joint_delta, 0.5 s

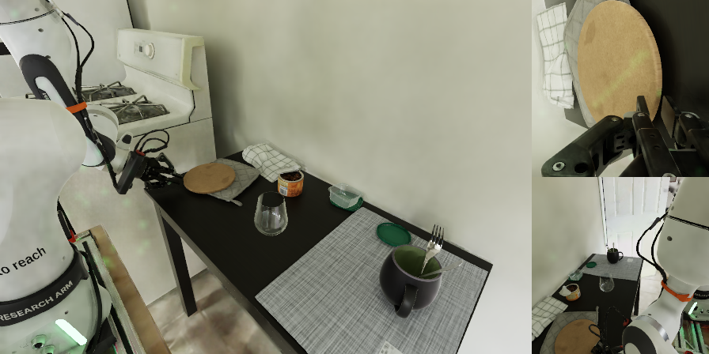R joints 79 30 -17 -137 -91 134 73, 361 328 37, 79 -21 -57, -55 15 -82, 20. Camera 94 -430 518, 56 63 -53, 75 -66 1

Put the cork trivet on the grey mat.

R493496504498502500497501
